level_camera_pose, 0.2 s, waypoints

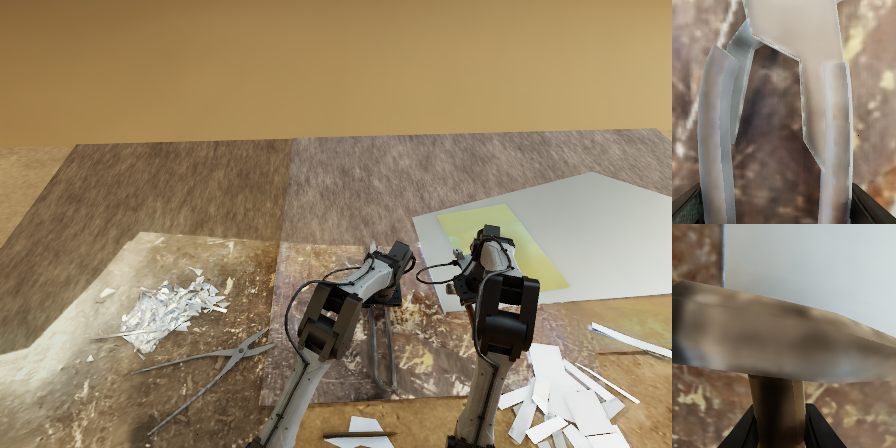R 348 933 729, -5 98 18, 98 2 19, 20. L 119 993 769, -3 94 33, 100 1 5, 59. Camera 1016, 0 67 74, 100 0 0
R587733432495598518598502519020 L530748442497594533600501505059

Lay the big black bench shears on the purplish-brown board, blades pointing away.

R587733432495598518598501520000 L530749442498595532600501504085
